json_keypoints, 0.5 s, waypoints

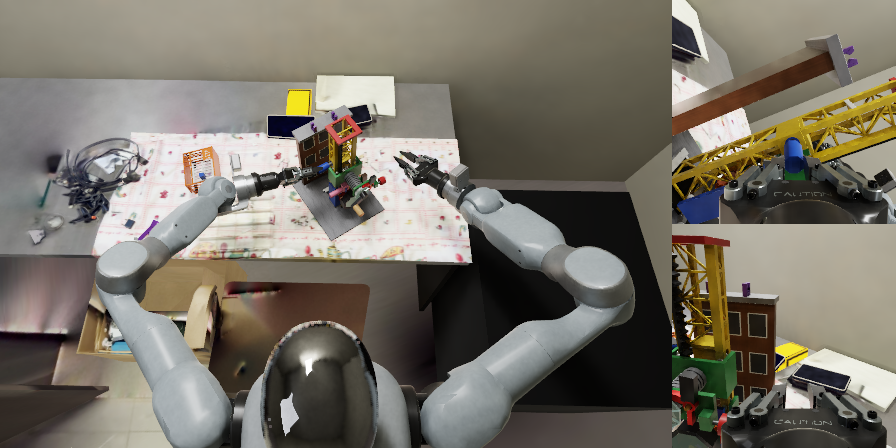R 688 -214 208, 75 59 -30, 63 -78 2, 25. L 654 18 195, 30 -95 -10, -33 -20 92, 21. Camera -1 -19 1221, 43 -1 -90, -2 -100 0
{"right": {"points": [598.0, -285.2, 243.4, 673.7, -196.7, 207.0, 701.6, -231.4, 208.1]}, "left": {"points": [617.8, 131.9, 206.7, 647.4, 14.0, 213.5, 661.1, 22.4, 176.0]}}

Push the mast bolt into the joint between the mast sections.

{"right": {"points": [597.9, -285.2, 243.4, 673.5, -196.4, 206.9, 701.8, -231.6, 208.1]}, "left": {"points": [615.2, 128.4, 212.4, 650.4, 13.6, 203.5, 660.3, 19.6, 187.1]}}
